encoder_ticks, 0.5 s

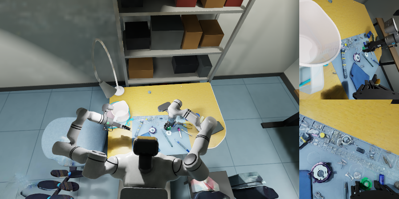R joints 60 84 -123 -81 -106 -93 203, 346 -168 16, 0 1 -100, 50 -86 0, 45. L joints -20 -77 86 97 72 90 -187, 270 123 140, 0 -76 -65, -36 -60 71, 4. Camera -152 -3 1195, 53 -1 -85, 3 -100 3
2730,3005,645,1124,837,991,4353,45,1817,1173,3031,3156,2871,3075,-83,4

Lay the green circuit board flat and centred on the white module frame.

2730,3011,639,1127,831,993,4354,26,1817,1173,3031,3156,2871,3075,-83,3
